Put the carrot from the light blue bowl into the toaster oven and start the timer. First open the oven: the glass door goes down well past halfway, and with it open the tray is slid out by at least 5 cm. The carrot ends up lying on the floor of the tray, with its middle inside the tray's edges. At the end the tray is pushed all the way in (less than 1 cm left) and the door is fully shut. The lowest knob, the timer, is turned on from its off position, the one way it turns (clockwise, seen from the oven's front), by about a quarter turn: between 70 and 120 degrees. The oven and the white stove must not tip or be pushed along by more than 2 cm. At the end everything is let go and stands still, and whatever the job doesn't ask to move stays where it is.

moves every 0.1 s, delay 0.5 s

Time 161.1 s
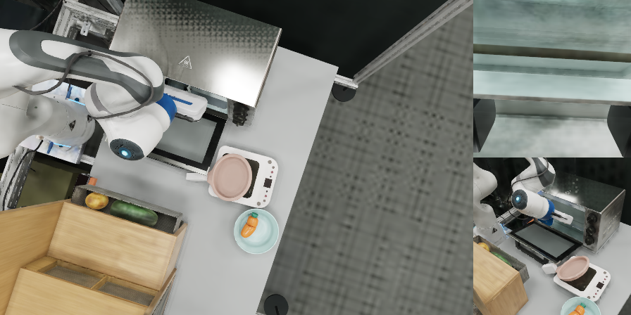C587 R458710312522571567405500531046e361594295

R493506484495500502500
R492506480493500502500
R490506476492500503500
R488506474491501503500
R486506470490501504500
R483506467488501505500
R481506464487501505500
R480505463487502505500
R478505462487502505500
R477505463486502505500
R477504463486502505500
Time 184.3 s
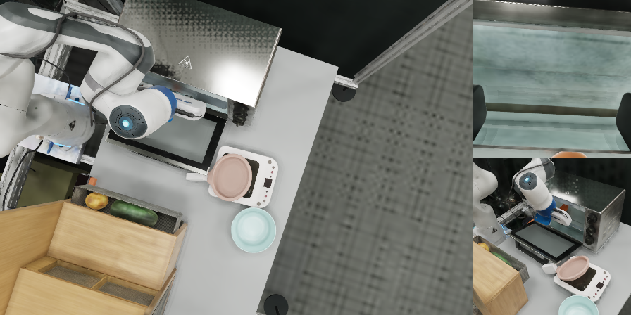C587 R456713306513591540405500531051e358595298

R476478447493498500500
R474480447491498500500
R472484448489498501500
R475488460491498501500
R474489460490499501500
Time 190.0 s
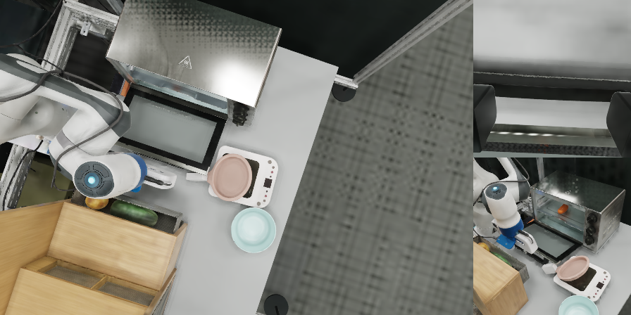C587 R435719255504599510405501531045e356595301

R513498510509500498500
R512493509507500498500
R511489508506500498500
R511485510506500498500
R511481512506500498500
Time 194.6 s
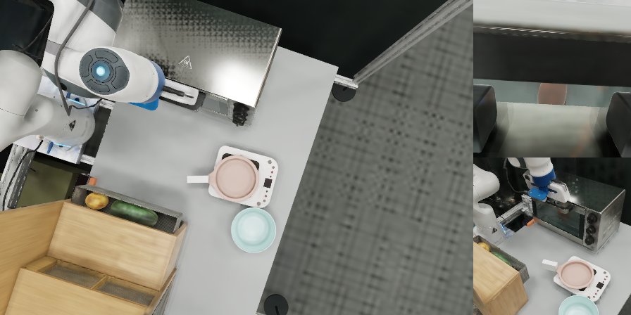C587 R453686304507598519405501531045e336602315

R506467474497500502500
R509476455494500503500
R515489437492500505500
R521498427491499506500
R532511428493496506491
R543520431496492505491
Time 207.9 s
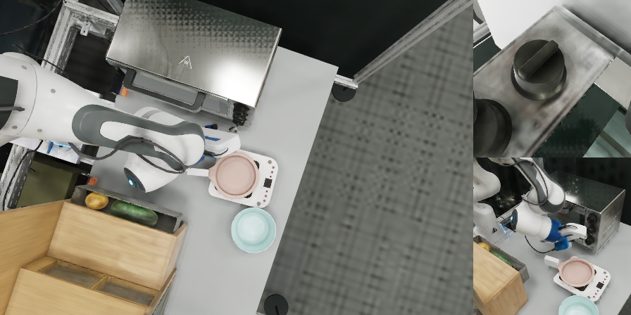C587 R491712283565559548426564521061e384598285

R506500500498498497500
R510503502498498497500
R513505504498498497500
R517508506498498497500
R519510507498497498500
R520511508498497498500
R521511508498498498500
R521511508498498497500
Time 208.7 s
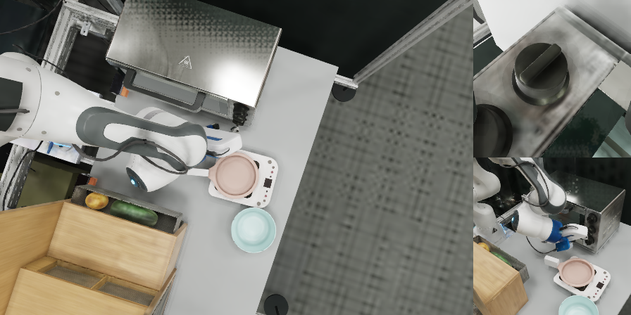C587 R492712283566559547427565521061e387598284

R520511508498498497500
R516508506498498497500
R513505503498498498500
R510502502498498498500
R508499501498498497500
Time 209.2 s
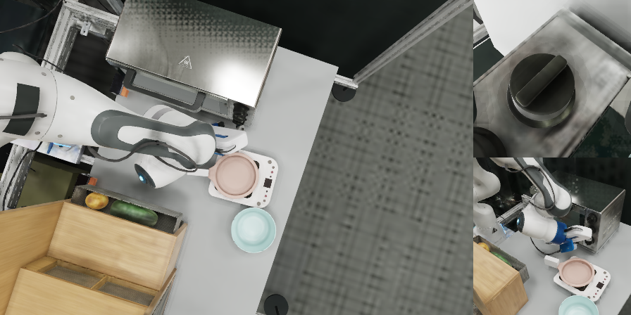C587 R496716285565559547427565521061e391600281

R507498502498498497500
R506498502498498497500
R506499502498498497500
R506499502498497497500
R506499502498497497500
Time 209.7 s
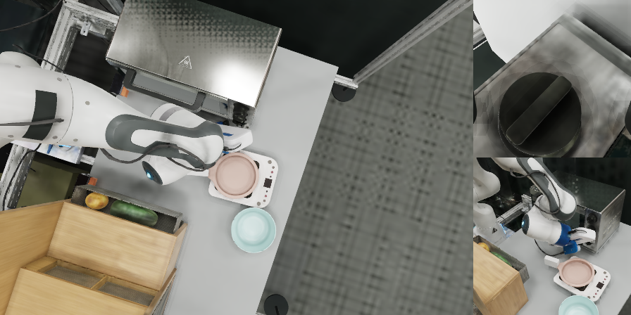C587 R498718286565559547426564521061e394602280

R506499502498497497500
R506499502498498497500
R506499502498498497500
R506499502
R505500501
R505500501
R505500501
R505500501
R505500501
R504500500
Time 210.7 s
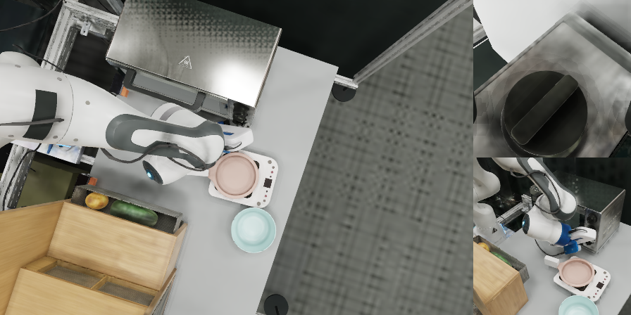C587 R499717286566559547427566519061e394602280

R503501499
R501501498
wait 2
R500499498
R500499498
hold
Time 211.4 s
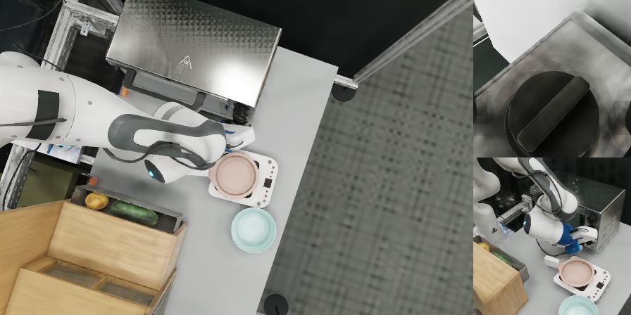C587 R500718287566559547428567518061e395602279

R500499500500500500485
R500499501500500500485
R500499500500500500479
R500499500500500500486
R499500499500500500493
R499500499500500500494
R499500499500500500494
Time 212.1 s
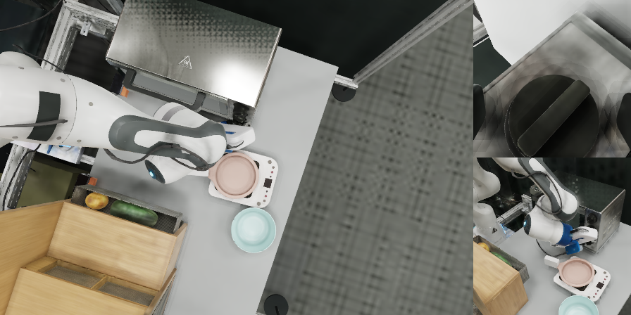C587 R500718287566559547428567518047e395602279

R499500499500500500485
hold
hold
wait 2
R500500499503500508490
R500501499505501515490
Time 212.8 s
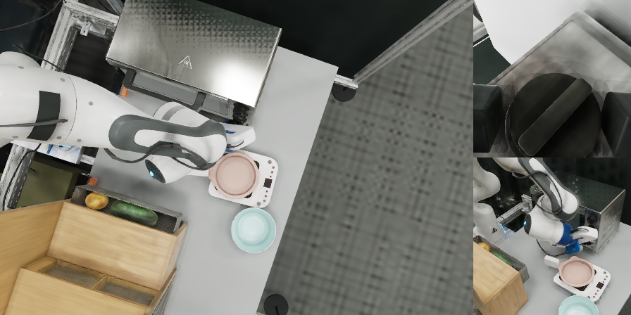C587 R500717287566558547428567518040e395602279

R501502499507502522490
R501502499508502525490
R501502499508502526490
R502502499508502526490
R501502499509502526490
R501502499509502527490
R501501499509502527490
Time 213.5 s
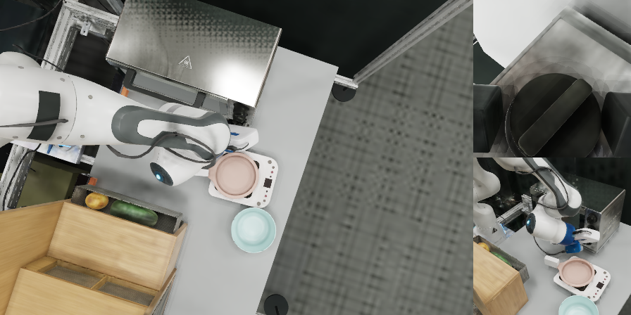C587 R500718287556566551418552522040e395602279

R500501500509502527490
R500500500508502525490
R500500500507502524490
R500500500504501517490
R500500499502501511490
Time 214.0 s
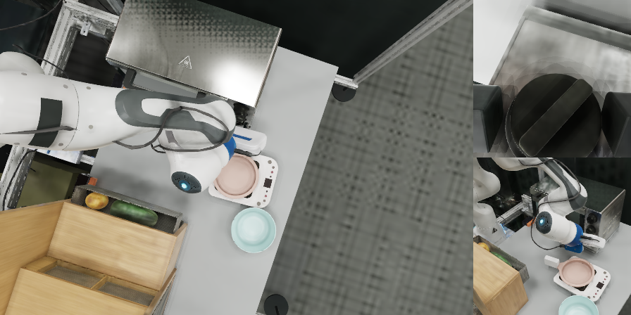C587 R499718287531575558406517529040e397604277

R501500499500500507490
R501500499499500506490
R501500499499500505523
R501500499499500505523
R500500500499500505515
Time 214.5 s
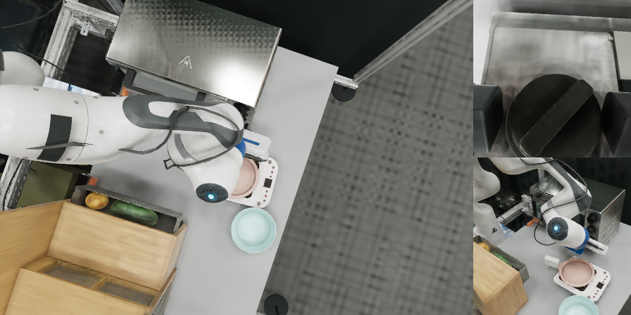C587 R499718287518575564405496531040e400605275

R499501501499500505500
R498501502499500505500
R498501502499500505500
R498500502499500505500
R496495497498500503500
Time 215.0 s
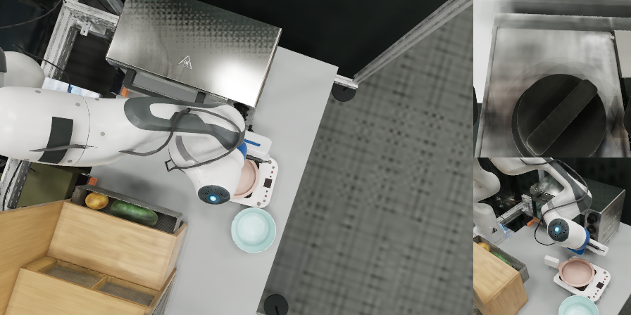C587 R500718286518575564405496532061e400605274

R495490492497499501500
R494490491495499494500
R492489492493498487500
R490490495491498481500
R486491499490498479500
R484491501489498478500
R484491502489498478500
R484491503490498478500
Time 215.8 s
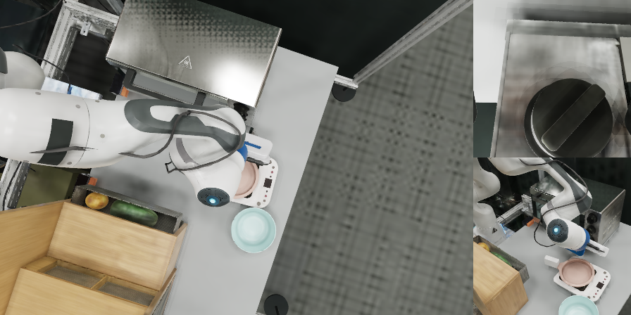C587 R501717284522575562405502531061e399605275

R485491502490498478500
R486492502490498479500
R488492502490498479500
R491494504491498482500
R494495506493498486500
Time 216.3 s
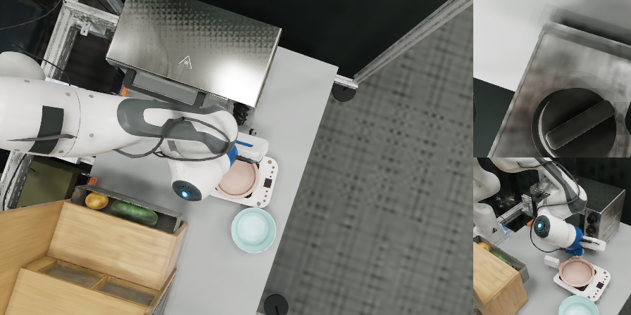C587 R501717283545571555410535528061e396603277

R494495506495498491500
R496496506496499494500
R498497507497499495500
R500499507498499496500
R499500507498499498500
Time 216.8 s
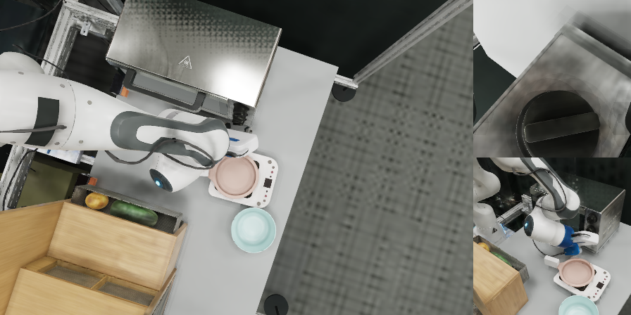C587 R500718284562561549423560522061e395602278

R498500506
R498501505
R498501504
R498501504
R498501504
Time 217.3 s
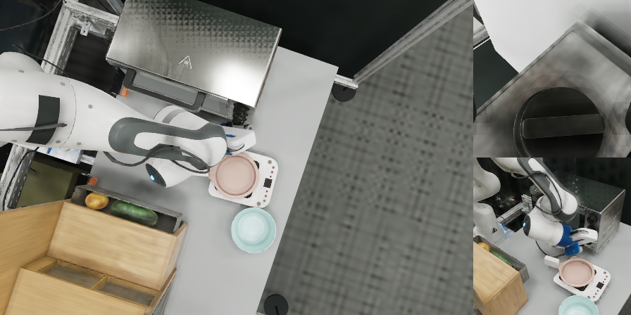C587 R501717285566558548428566519061e395602279

R498501504
R498501504
R498501504
R498501504
R498500502
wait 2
R499499498
R499499498
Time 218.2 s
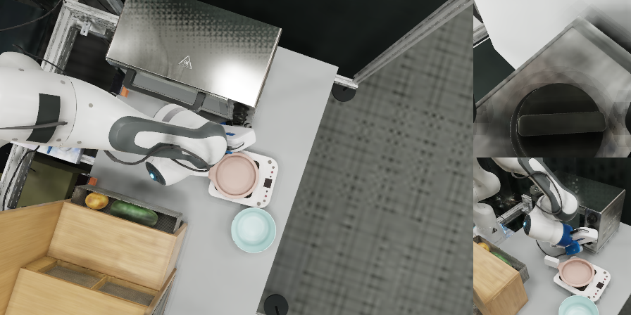C587 R500718286565559548427566518061e395602279

R499499498
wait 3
R500498501
R500498501
R500498501
hold
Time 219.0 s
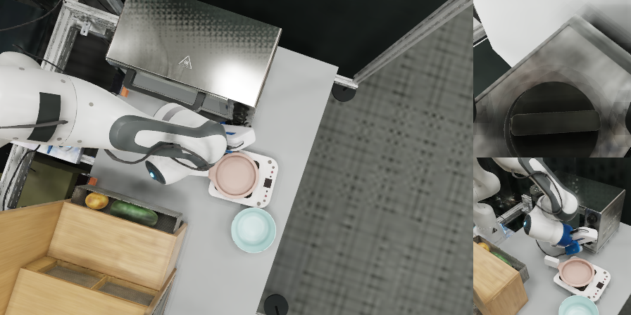C587 R500718286565559547427566518061e395602279

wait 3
R499499500501500499484
R499500500501500499484
R499500500501500499479
R498500500500500500486
R498500500500500500494
R498501500500500500495
R498501500500500500495
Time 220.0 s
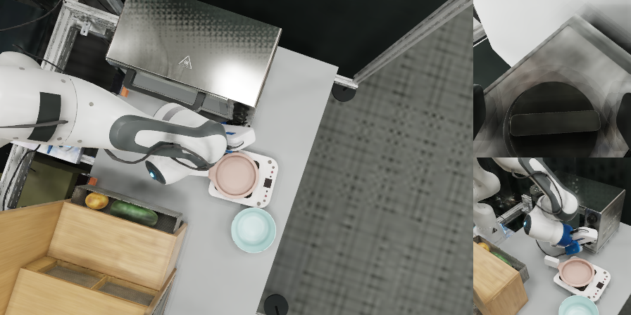C587 R500718286565559547427566518043e395602279

R498501501500500500495
R498501501500500500486
R498501500
R498501500
R498501501
R498501500
R499501500503500507490
R499502500505501515490
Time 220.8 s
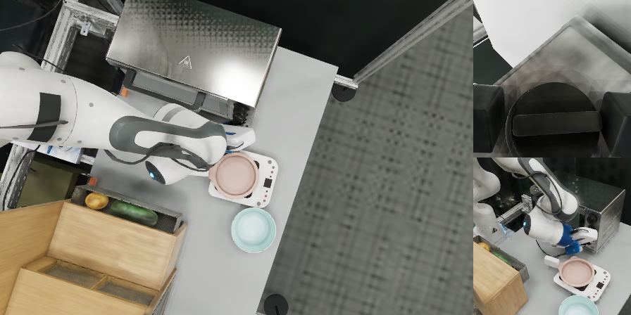C587 R500718286566559547428566518038e395602279

R499503500508502522490
R500503500508502525490
R500503500508502526490
R500503500508502527490
R500503500509502527490
R499503500509502526490
R499503501509502526490
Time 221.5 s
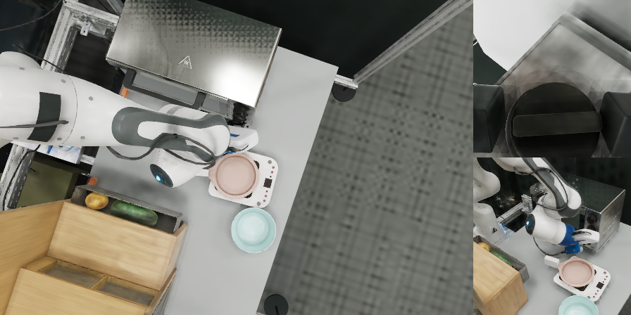C587 R500718286556566551418552522038e395602279

R498502501509502527490
R498502501509502526490
R497502501508502524490
R498502501506501517490
R498502501504501511490
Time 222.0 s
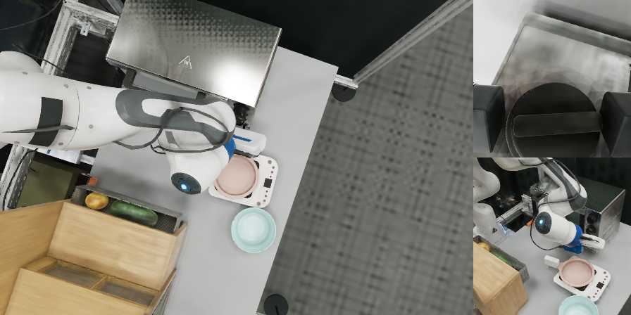C587 R499718286534575557406521529038e397603278

R499502500502500507490
R499502500501500506490
R499502500501500506490
R499502500501500506490
R499502500501500505490
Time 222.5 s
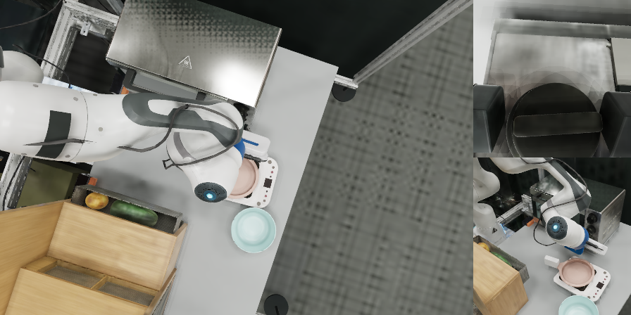C587 R499718286518576562405497531038e399605276

R499502500501500505490
R499502500501500505525
R499502500501500505525
R499502500500500505516
R501502499500500504500
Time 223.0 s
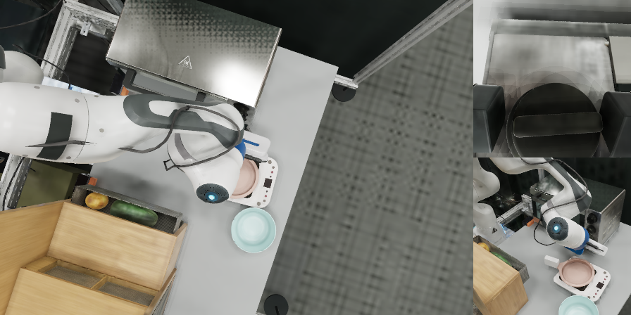C587 R499718286518576562405496532038e400605276

R502501498500500503500
R502501498
R503501498
R501495492499500501500
R499489487498500500500
